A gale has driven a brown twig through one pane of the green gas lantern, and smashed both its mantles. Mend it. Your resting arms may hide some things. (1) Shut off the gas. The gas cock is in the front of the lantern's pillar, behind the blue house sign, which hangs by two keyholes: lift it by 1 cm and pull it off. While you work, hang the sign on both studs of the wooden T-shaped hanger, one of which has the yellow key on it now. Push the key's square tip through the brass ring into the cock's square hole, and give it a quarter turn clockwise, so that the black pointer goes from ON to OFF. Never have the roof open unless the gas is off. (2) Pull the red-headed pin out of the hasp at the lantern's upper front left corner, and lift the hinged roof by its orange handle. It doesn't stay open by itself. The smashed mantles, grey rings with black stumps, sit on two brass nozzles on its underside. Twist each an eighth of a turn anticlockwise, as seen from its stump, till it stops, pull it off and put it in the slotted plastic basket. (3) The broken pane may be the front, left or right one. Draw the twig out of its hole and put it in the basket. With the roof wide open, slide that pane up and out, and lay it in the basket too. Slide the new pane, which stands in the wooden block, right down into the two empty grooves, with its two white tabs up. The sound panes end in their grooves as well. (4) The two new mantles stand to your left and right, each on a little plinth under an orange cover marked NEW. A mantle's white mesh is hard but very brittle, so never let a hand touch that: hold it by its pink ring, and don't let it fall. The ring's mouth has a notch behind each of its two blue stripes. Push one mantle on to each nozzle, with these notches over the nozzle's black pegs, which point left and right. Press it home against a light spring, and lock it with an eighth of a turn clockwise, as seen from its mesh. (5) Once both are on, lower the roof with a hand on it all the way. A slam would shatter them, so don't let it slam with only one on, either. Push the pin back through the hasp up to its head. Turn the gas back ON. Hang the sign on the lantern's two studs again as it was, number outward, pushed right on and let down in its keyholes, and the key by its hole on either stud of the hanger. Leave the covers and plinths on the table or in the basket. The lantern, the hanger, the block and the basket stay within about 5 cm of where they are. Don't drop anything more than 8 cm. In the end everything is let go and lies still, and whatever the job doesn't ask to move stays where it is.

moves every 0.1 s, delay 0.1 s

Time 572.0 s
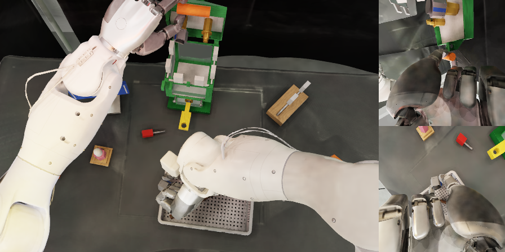C572 R489714279434569530507466594027e566614259 L500642356572540557509414549018e425652250

R515503502499500496490e497493499
R505501501e499497499
hold
hold
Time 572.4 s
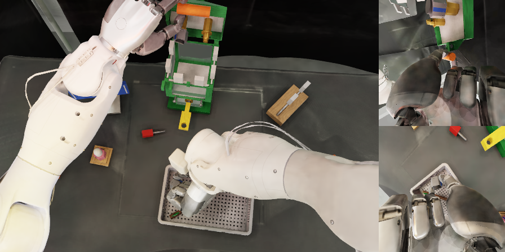C572 R494716279438573529505467594027e565611258 L500642356572540557509414549018e425652250

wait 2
R500506500
R500512499
R500514499500501499490
R499514499
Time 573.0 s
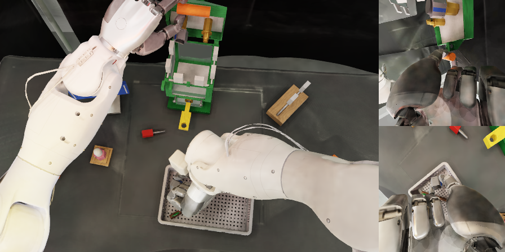C572 R494719279438573529505467594027e564613259 L500642356572540557509414549018e425652250

R499515499
R500511499
R500508499
R500509500
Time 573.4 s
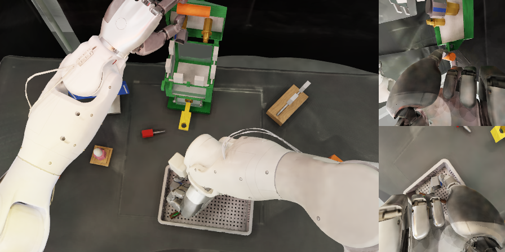C572 R494723279438573530506467594027e563616259 L500642356572540557509414549018e425652250

R500506500500500500517
R500502500500500500517e504504500
R500500500500500500512e504503500
hold
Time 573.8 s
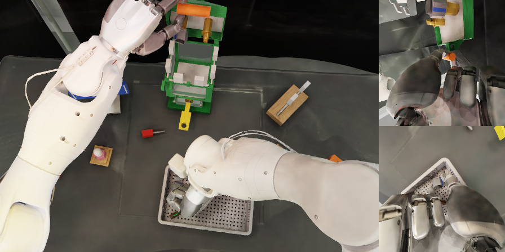C572 R494726279438573530506466594038e563619260 L500642356572540557509414549018e425652250

hold
hold
hold
R501494498
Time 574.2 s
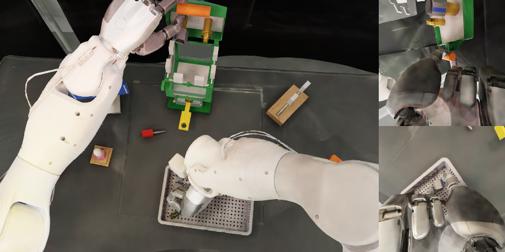C572 R494726279438573530506467594039e563618259 L500642356572540557509414549018e425652250

R502489496
R502487496
R502486496
R502486496
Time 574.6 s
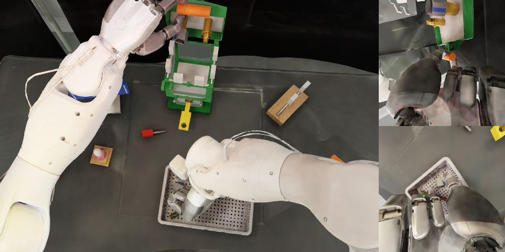C572 R494721277438573529506467594039e565615259 L500642356572540557509414549018e425652250

R502487496
R502487496
R502489497
R501495499
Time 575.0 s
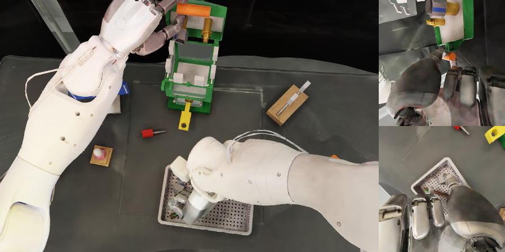C572 R495716276438573530506467594039e566610258 L500642356572540557509414549018e425652250

hold
hold
hold
R495498499499501503500e504504500
R481493498497506511500e517515501
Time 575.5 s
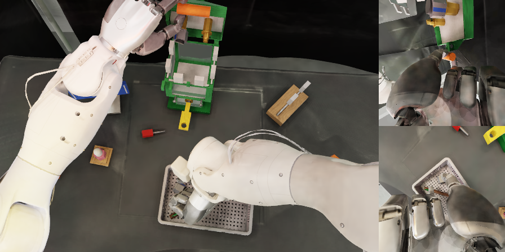C572 R495715275438573530506467594039e568611257 L500642356572540557509414549018e425652250

R469484502496512522500e532529500
R469475511495518529500e545540495
R480467526495524531500e552547487
R499464542497529529500e553548479
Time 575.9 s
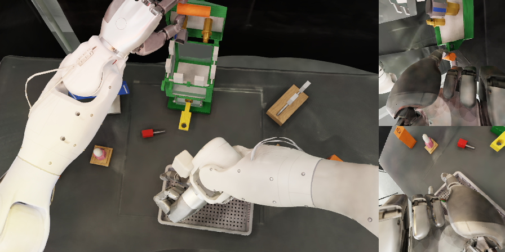C572 R484706279424551540535480592039e582623256 L500642356572540557509414549018e425652250

R521468552499531525500e550543472
R538475551500529520500e543534469
R542484542500523513500e533524472
R530492526500515507500e519514481
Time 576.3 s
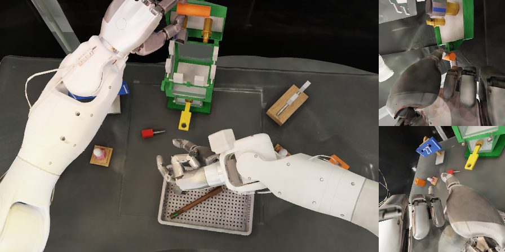C572 R493693299434526570573499569039e600639246 L500642356572540557509414549018e425652250

R513498510500506503500e508505492
R503500501
hold
hold
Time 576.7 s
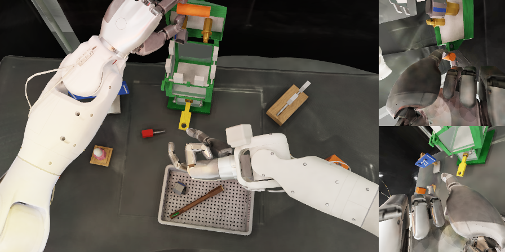C572 R499692304439524576578503562039e605642242 L500642356572540557509414549018e425652250

hold
R496497502501501501500e498502501
R485488510503504507500e492510504
R473476521505507515500e484520506
R466467528506511521500e477530507
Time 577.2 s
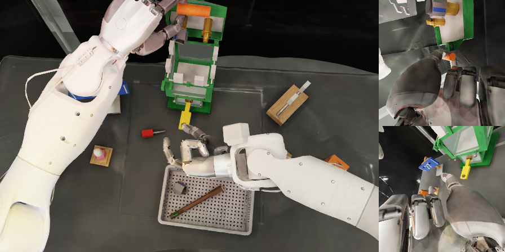C572 R495688307441517579581507559039e602645243 L500642356572540557509414549018e425652250

R468461533505515526500e472538504
R477460537504519530500e468543500
R492464539503523531500e466544495
R508474538500525529500e467543489
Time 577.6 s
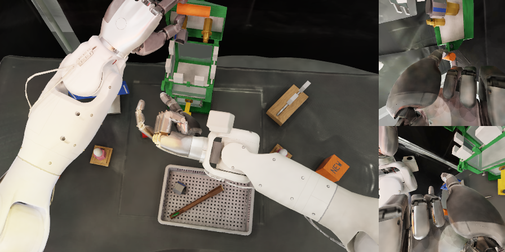C572 R485673320457493590585532542039e592658244 L500642356572540557509414549018e425652250

R522488534498526526500e469539485
R529500527497524522500e473533484
R527507519496519516500e479524486
R518507510497512509500e487514491
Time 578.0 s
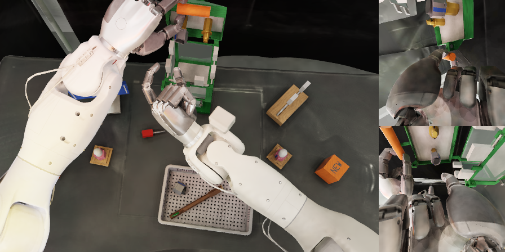C572 R495667335502486599574566508039e579675238 L500642356572540557509414549018e425652250

R507503503499504503500e495505496
hold
hold
hold
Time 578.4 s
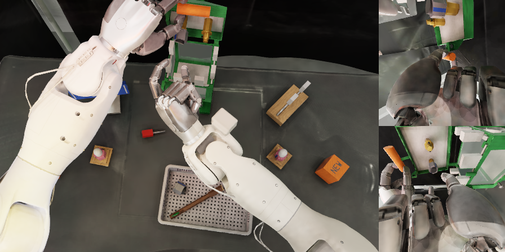C572 R498669337509488599571570502039e576678236 L500642356572540557509414549018e425652250

hold
R501499506
R502498512
R502497514e487505499
R502497514e485507497
R501499513
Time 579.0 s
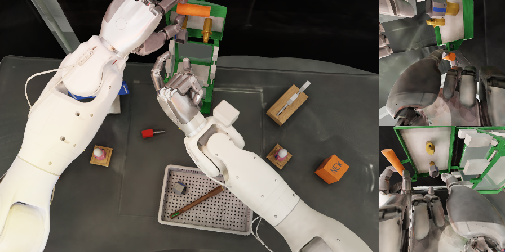C572 R499668341509487599572570502039e574678237 L500642356572540557509414549018e425652250

R502497513
R502496512
R502496512e486502501
R502496513e485502501
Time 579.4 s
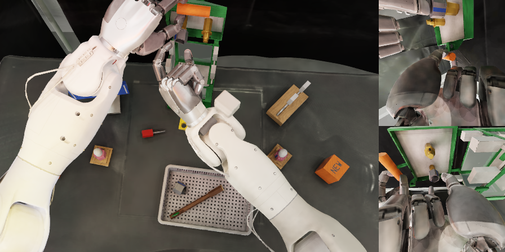C572 R500667347509488599572570502039e570678238 L500642356572540557509414549018e425652250

R500500509
R500497509
R501497511
R502496510
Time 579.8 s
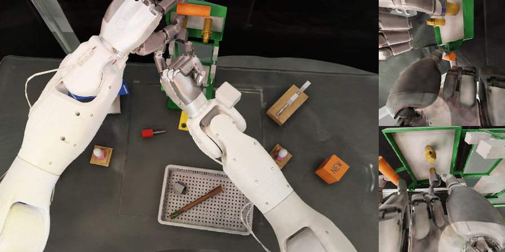C572 R500666352509488599572570502039e566678239 L500642356572540557509414549018e425652250

R501497505501501501470
R500498501501501501470
R499500500500500500488
R500500500500500500488
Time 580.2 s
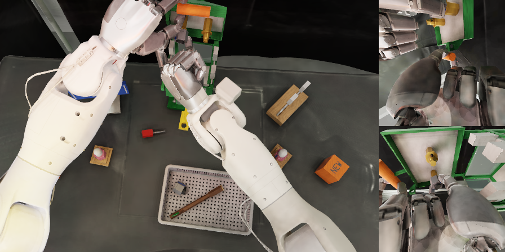C572 R501666353510488599571570502026e565676241 L500642356572540557509414550018e425652250

R500499500500500500488
R500499501499501492490
R500499501497503484490
R500499500497504482490
R500499500497504483490
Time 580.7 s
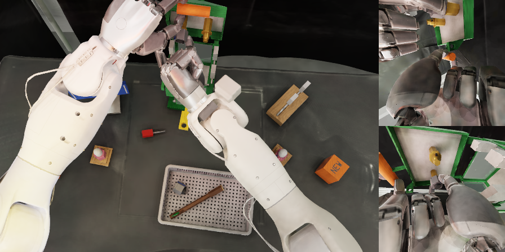C572 R500666354511489599581559498026e567675241 L500642356572540557509414550018e425652250

R500499500497503482490
R501499500497503482490
R501499500498504482490
R500499500498504482490
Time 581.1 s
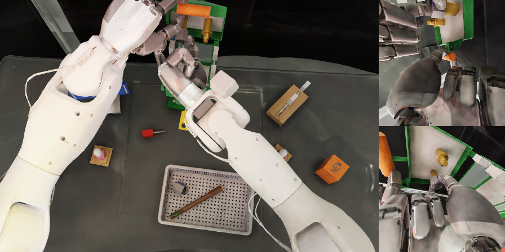C572 R500665354513490599593535491026e571672243 L500642356572540557509414550018e425652250

R500498500497503482490
R500498500497503482490
R500499501497504483490
R500499501497504483490
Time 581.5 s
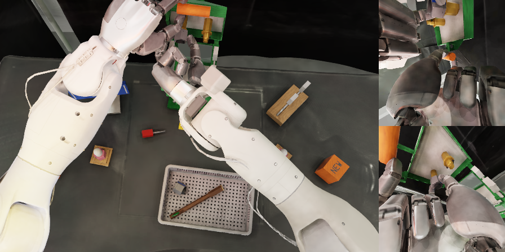C572 R499665354515490598599508486026e572668246 L500642356572540557509414550018e425652250

R500499500499502490490
hold
R499500496
R499500493
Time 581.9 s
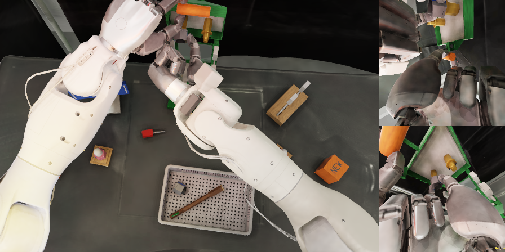C572 R499665353516490598598496483026e572666248 L500642356572540557509414550018e425652250

R499501493
R499501494
R499501494
R500502495
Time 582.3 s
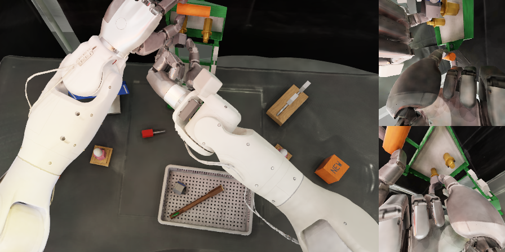C572 R498665351516489598599496483026e573667247 L500642356572540557509414550018e425652250

R500502495
R499501495
R499501496
R500501497
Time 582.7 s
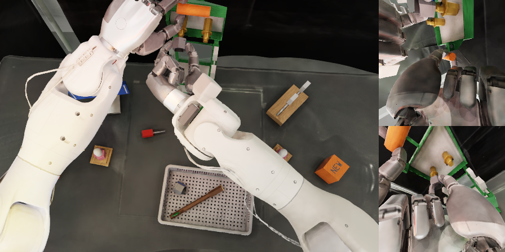C572 R498665348516489598599496483026e574667246 L500642356572540557509414550018e425652250

R500495495
R499490493
R499490494
R500495498e504494503
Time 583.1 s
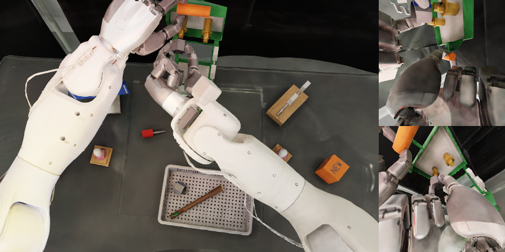C572 R498663346516489598599496483026e575667246 L500642356572540557509414550018e425652250

Re503495503
hold
hold
hold
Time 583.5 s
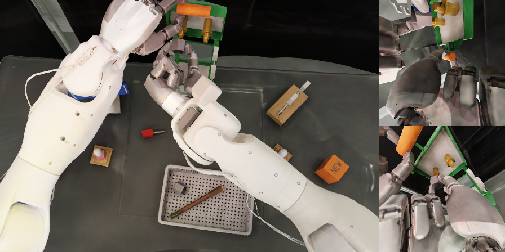C572 R498662346516489598598496483026e576667246 L500642356572540557509414550018e425652250

R502505494499499503490e504505495
R508515480498496510490e516517482
R517524464497494518490e529528465
R524524452497494522490e536531452
R527517447498494521490e537525447
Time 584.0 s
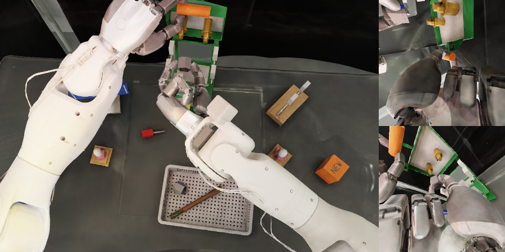C572 R503668335511495599598515490026e584674237 L500642356572540557509414550018e425652250

R524509453499495517490e532516453
R515505469500498511490e520507469
R506502487500499504490e508502488
R502500498
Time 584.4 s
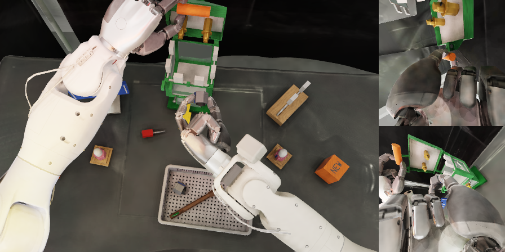C572 R511672319506497600593535495026e595680221 L500642356572540557509414550018e425652250

R500500500
hold
hold
R502507497497501501490e500502496
R506526487490502501490e502506486
